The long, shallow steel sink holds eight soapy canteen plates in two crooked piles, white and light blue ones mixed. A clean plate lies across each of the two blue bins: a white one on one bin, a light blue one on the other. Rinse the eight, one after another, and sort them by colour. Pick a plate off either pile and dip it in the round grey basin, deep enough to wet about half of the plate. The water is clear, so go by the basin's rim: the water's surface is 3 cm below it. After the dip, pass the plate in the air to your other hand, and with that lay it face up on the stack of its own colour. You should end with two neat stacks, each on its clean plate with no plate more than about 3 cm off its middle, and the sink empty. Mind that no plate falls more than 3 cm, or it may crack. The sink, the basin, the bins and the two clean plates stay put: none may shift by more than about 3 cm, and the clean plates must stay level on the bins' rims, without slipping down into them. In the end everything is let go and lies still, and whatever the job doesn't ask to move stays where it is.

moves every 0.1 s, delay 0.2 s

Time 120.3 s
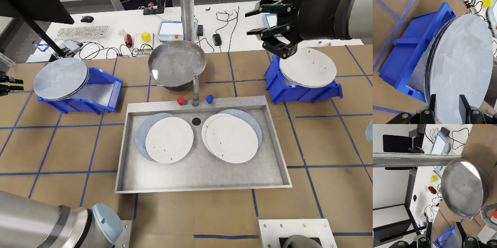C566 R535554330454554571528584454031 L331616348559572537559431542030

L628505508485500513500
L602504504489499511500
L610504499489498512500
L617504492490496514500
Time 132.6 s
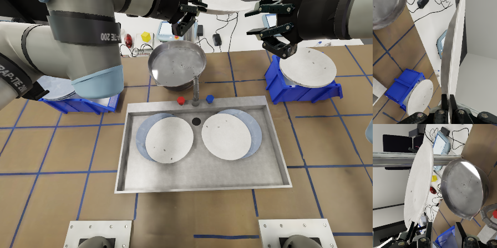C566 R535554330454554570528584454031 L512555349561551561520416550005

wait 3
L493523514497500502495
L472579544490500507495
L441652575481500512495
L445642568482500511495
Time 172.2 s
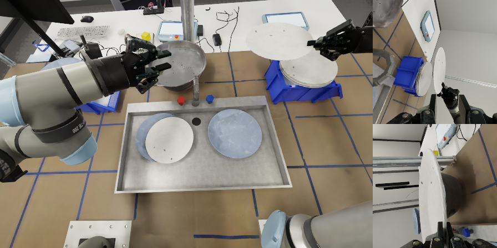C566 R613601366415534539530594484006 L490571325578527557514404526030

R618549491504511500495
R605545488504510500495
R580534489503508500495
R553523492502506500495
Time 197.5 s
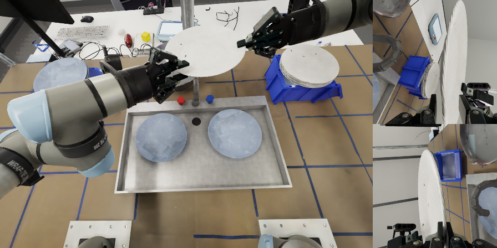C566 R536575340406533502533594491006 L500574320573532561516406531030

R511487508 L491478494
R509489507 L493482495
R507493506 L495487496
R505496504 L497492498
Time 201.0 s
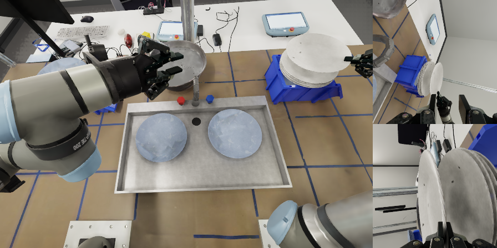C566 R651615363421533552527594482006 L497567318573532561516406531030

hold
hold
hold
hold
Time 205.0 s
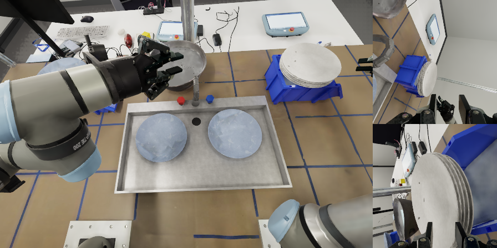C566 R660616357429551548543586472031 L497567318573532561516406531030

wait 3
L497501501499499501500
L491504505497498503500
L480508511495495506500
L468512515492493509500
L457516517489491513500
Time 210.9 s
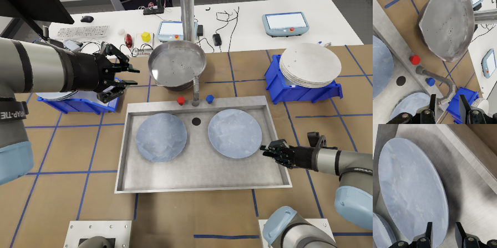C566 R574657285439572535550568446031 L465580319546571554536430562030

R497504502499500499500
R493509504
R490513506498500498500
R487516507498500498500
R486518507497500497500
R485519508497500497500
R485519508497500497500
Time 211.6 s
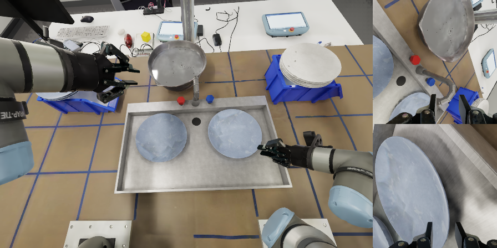C566 R572660286441573534551567445031 L465580319546571554536430562030

R486517507498500498500
R489514505
R491511504
R493509503499500500469
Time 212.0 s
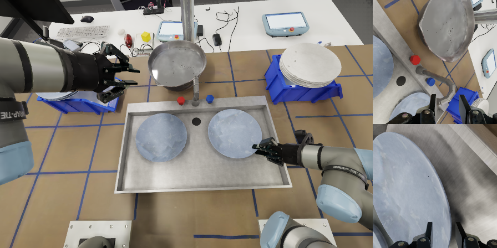C566 R569664288442575532552564444031 L465580319546571554536430562030

R494507502499500500469
R496505502499500500469
R498504501
R499502501500500500481
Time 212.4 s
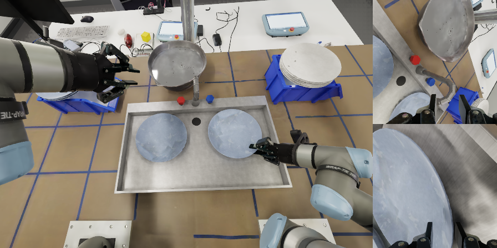C566 R567666289443575532552564444019 L465580319546571554536430562030

R500501501500500500493
R500501500500500500493
R500501500500500500493
R500494500501500501493
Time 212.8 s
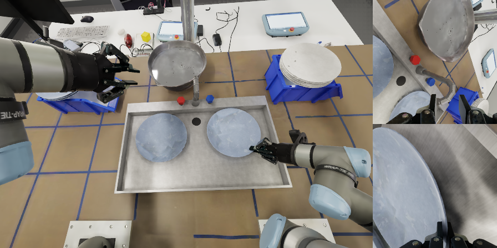C566 R567666289443575532553564444007 L465580319546571554536430562030

R500488500503500502493
R500482500504500504493
R500478500505500504493
R500476500506500505494
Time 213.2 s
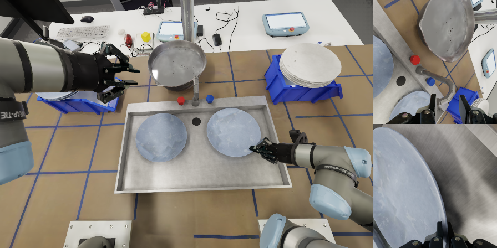C566 R567665289442575532552565444006 L465580319546571554536430562030

R500475500506500505495
R500474500506500505495
R500476501505500505496
R500482501504500503496
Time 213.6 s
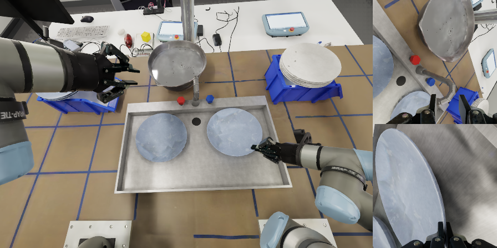C566 R567659289439571535549569447005 L465580319546571554536430562030

R500488501503500502496
R501492501
R501496501
R501497501
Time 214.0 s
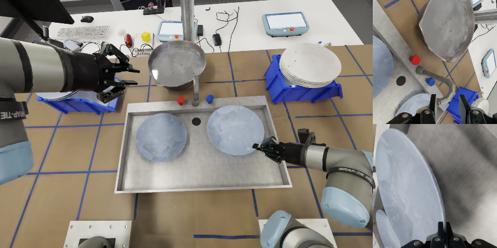C566 R566656289437568537547572449005 L465580319546571554536430562030

R501498501
hold
hold
hold
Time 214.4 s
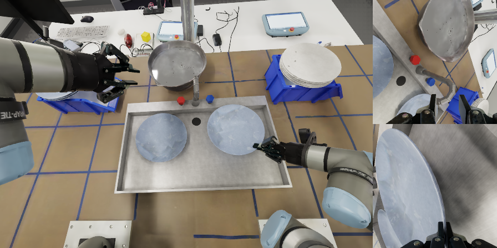C566 R567655289437568538547572450005 L465580319546571554536430562030

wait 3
R501498502
R505491508498499499496
R511480518496499498496
R517465529494498496496
R521446539492498495496
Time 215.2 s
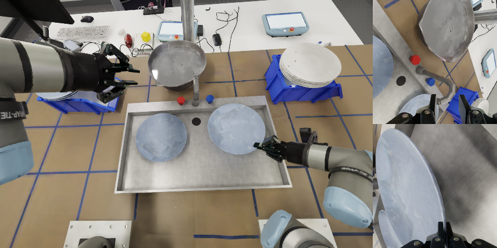C566 R567654290437568538548572450005 L465580319546571554536430562030

R522426546491498493496
R519405549490499492496
R512386547490499490496
R506406534492499492496
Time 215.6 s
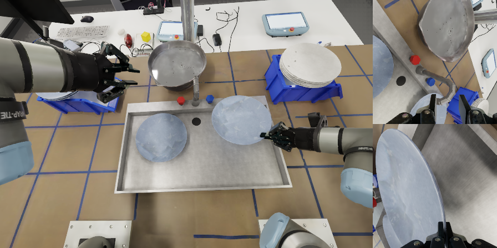C566 R573640300440573532552566446004 L465580319546571554536430562030

R498395528492500491496
R491385519492500491496
R484372510492501490496
R485396505494500492496
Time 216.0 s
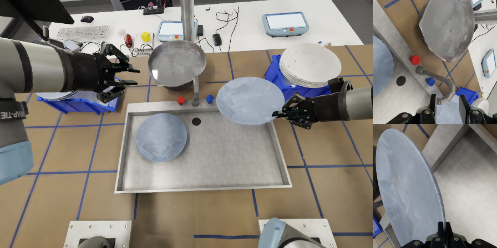C566 R574615309445579526556558441004 L465580319546571554536430562030

R481394495495501492496
R478397487496501492496
R477400481496501493496
R478409479497501493496
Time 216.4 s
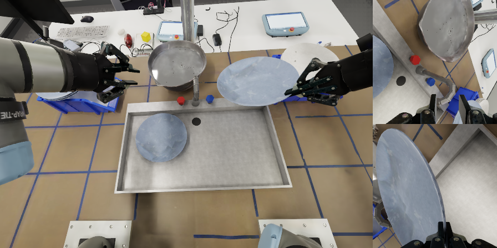C566 R571588310451584522560551438004 L465580319546571554536430562030

R482430480497501495496
R487453485498501497496
R492473490
R495486495
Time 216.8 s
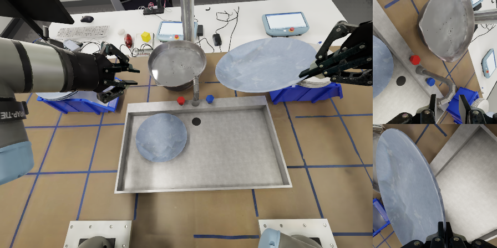C566 R566568306456587520562546436004 L465580319546571554536430562030

R498494497
R499497499
hold
hold
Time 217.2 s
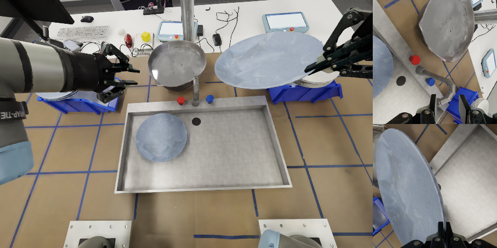C566 R565565305456588520562546436004 L465580319546571554536430562030

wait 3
R500501503
R499501512499499499496
R497503527497499498496
R493506546495499497496
R487512565493499496496
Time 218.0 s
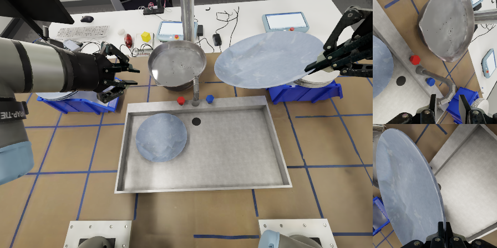C566 R565564306457588519562545436004 L465580319546571554536430562030

R479520583492498494496
R468531598491498493496
R455545610490498492496
R461540587492499493496
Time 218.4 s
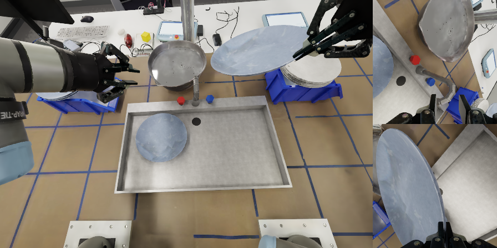C566 R561567322460591514565539434004 L465580319546571554536430562030

R449552591492499493496
R436565593493499492496
R446555573495499493496
R432570577495499492496
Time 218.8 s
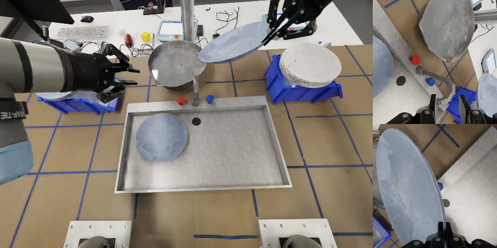C566 R550578345465594507568530433004 L465580319546571554536430562030

R420582575495499492496
R434568559496499493496
R423580557496499493496
R418587551497499492496
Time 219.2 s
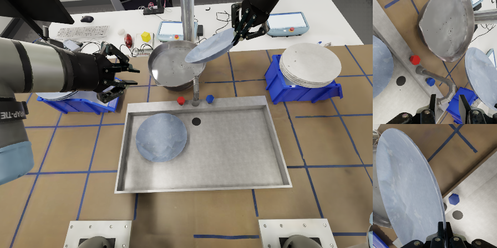C566 R534594363472596502570522432004 L465580319546571554536430562030

R434571538498500494496
R430576534498500494496
R432574527498500494496
R436569522498500494496
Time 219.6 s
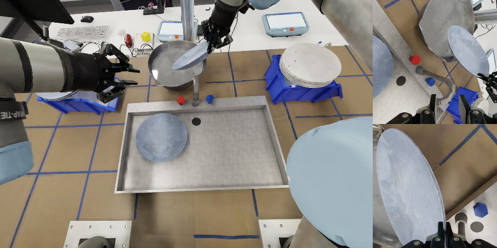C566 R516612374477597500571517432004 L465580319546571554536430562030

R448557516499500495496
R465540510499500497496
R479525506
R489514503
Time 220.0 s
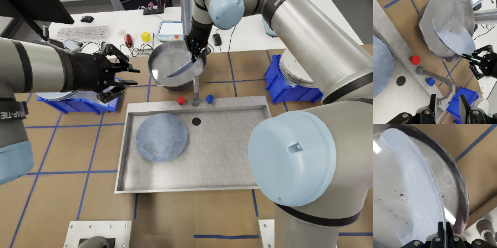C566 R502627379481598499572513432004 L465580319546571554536430562030

R495508502
R498505501
R499504501
R500503500
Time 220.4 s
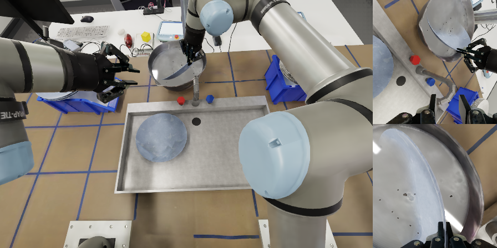C566 R500630380482598499572512432004 L465580319546571554536430562030

hold
hold
hold
R501498498500499501496
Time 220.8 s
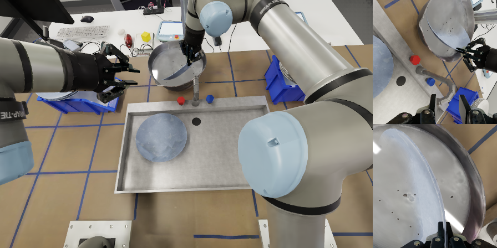C566 R500630380482598499572512432004 L465580319546571554536430562030

R503490494500498504496
R505478487501497508496
R509463478502496513496
R512450468503495518496
R515440457505493523496
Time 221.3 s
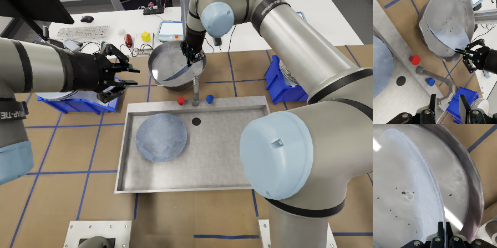C566 R500629378478598498573515433004 L465580319546571554536430562030

R516432446507492526496
R517428436509491529496
R516427428511491530496
R515429422513491530496
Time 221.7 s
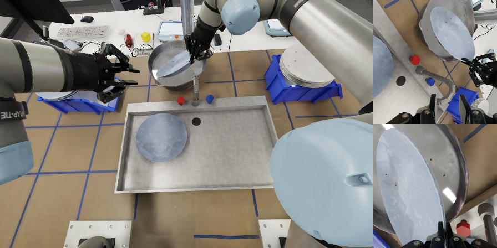C566 R503615367460592499572531438004 L465580319546571554536430562030

R513434420514492529496
R511441422514493527496
R509450428514494524496
R507460438512495520496
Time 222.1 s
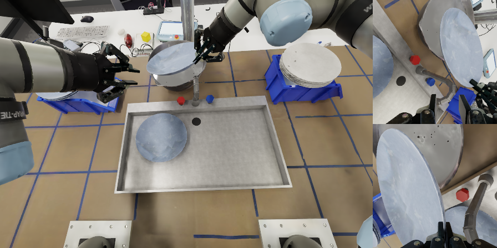C566 R507599349439579504566554447004 L465580319546571554536430562030

R505471453510496514496
R504481469507497509496
R502488482504499505496
R502493491503499503496
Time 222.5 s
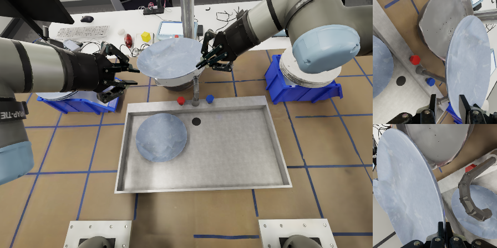C566 R508590335427568508558568455004 L465580319546571554536430562030

R501495496
R501496498
R501497499
R501497499
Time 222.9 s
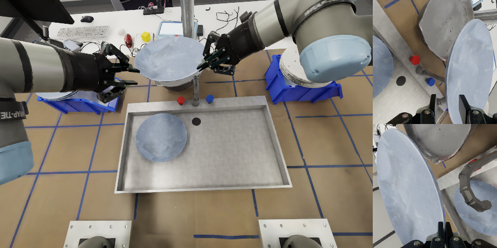C566 R509589333425566509557570457004 L465580319546571554536430562030

R500498500
hold
hold
hold
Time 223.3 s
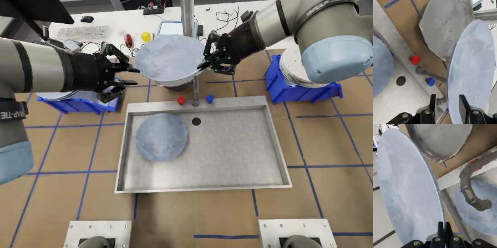C566 R509588333425566509557571458004 L465580319546571554536430562030

hold
L503504504
L506508507
L509512510499500500500
L511515512
L512516513
L513516513
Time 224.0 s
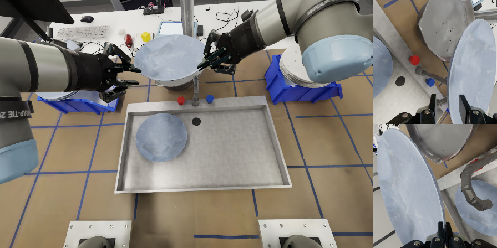C566 R509588333425566509557571458004 L467582321546571553536430562030

L513515513499500500500
L511513511
L509511509
L506508507499500500469
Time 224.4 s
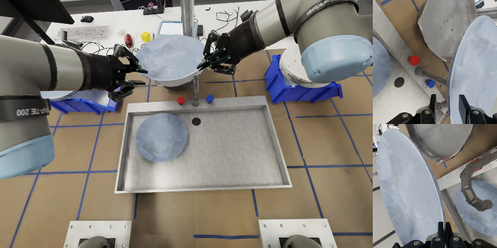C566 R509588333425566509557571458004 L470585324546572553536431563030

L505506505500500500469
L503504504500500500469
L502502502
L501501502500500500476
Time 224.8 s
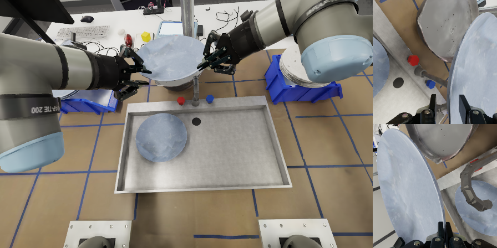C566 R509588333425566509557571458004 L471587325546572552536431563023

L501501501500500500492
L500501501500500500495
L500500501500500500495
R500498500500500500527 L500498500500500500495
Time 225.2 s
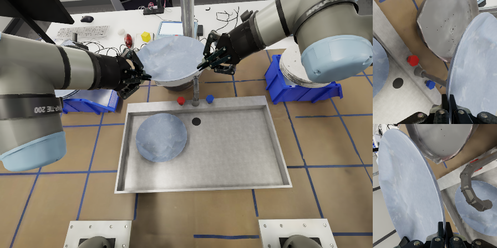C566 R509588333425566509557571458004 L471588325545572552536431563004

R500496500500500500527 L500496500
R500496500500500500527 L500496500
R500497500500500500527 L500497500
R502491500500500500516 L499495500
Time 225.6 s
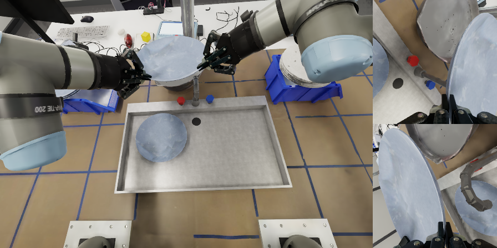C566 R509588333425566509557571457015 L471587326545572552536431563004

R503486499 L497492500
R505481499 L496489500
R506478499 L494487500
R506479500 L494488500
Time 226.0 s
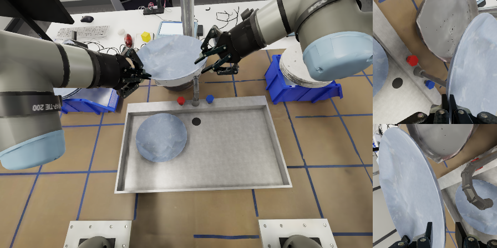C566 R509586333425566509557570457031 L471586326545572552536431563004

R506478500 L494488500
R506477500 L494488500
R507476499 L494487500
R507475499 L494486500
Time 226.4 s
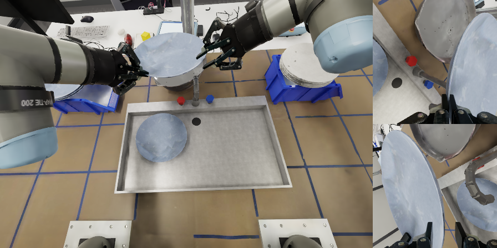C566 R510581333425566509557570457031 L470583326545572552536431563004

R506477499 L494487500
R505483500 L496491500
R503489500 L497494500
R502493500 L498496500
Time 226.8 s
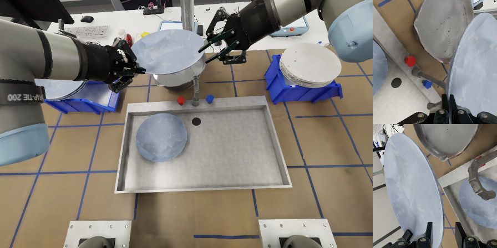C566 R512576333425566509557570457031 L469580326545572552536431563004

R501496500 L499498500
R501498500
hold
hold
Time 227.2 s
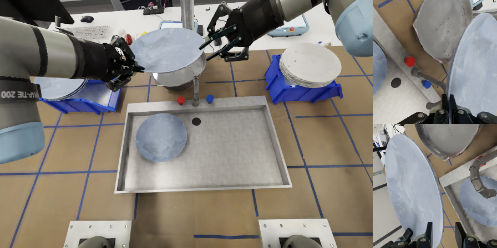C566 R512575333425566509557570457031 L468580326545572552536431563004

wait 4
L497501502
L490503508500501501495
L478506517499502502495
L463510528498504504495
L446515538498505506495
L429519547497506507495
